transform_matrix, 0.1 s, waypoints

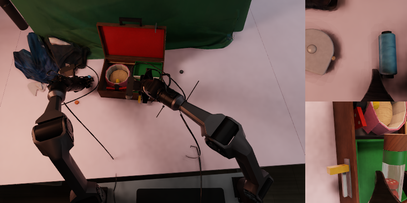R 447 88 121, 57 25 -78, 82 -21 53, 28. L 514 369 43, 49 -16 -86, 14 -96 26, 38. Camera -2 56 903, 42 -1 -91, -7 -100 -2
right matrix: 0.027 0.819 0.573 0.447 0.945 -0.209 0.253 0.088 0.327 0.535 -0.779 0.121; gripper: 0.028
left matrix: 0.861 0.138 0.490 0.514 0.246 -0.955 -0.163 0.369 0.446 0.261 -0.856 0.043; gripper: 0.038

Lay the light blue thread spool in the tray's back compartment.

right matrix: 0.074 0.850 0.522 0.465 0.982 -0.152 0.108 0.074 0.171 0.505 -0.846 0.082; gripper: 0.021
left matrix: 0.839 0.127 0.529 0.521 0.241 -0.959 -0.151 0.372 0.488 0.254 -0.835 0.060; gripper: 0.039
